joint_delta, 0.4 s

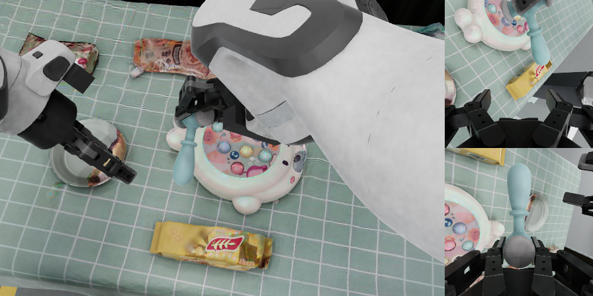R joints 12 8 15 -133 58 141 104, 449 78 181, -6 61 -79, -18 77 61, 34. L joints 3 -17 3 -158 -42 124 21, 344 174 186, -6 -58 -82, -49 -69 53, 75. Camera 115 -31 840, 40 8 -91, 19 -98 0

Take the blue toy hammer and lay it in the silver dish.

R524577535565620535512466 L545548561543435438445501
